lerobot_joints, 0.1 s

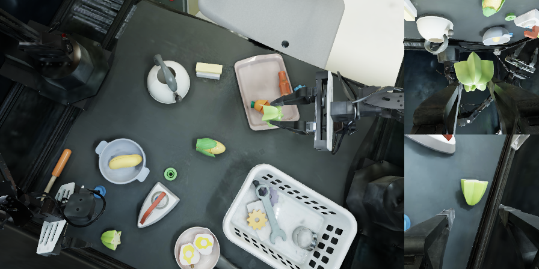R joints -66 11 29 55 33 -136, 357 -199 79, 20 58 -78, 82 33 46, 54. L joints -26 -18 45 69 38 86, -46 85 212, 26 -79 -55, 95 32 -2, 30. Camera 151 0 756, -17 -7 -98, -40 92 1
{"right_j1.pos": -66.3, "right_j2.pos": 11.0, "right_j3.pos": 28.9, "right_j4.pos": 54.6, "right_j5.pos": 33.4, "right_j6.pos": -136.5, "right_grip.pos": 89, "left_j1.pos": -26.2, "left_j2.pos": -17.5, "left_j3.pos": 45.0, "left_j4.pos": 68.7, "left_j5.pos": 38.5, "left_j6.pos": 86.2, "left_grip.pos": 49}

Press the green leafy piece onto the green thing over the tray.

{"right_j1.pos": -63.1, "right_j2.pos": 16.9, "right_j3.pos": 25.7, "right_j4.pos": 56.9, "right_j5.pos": 30.1, "right_j6.pos": -130.5, "right_grip.pos": 90, "left_j1.pos": -22.0, "left_j2.pos": -9.0, "left_j3.pos": 44.1, "left_j4.pos": 84.7, "left_j5.pos": 40.3, "left_j6.pos": 78.4, "left_grip.pos": 0}
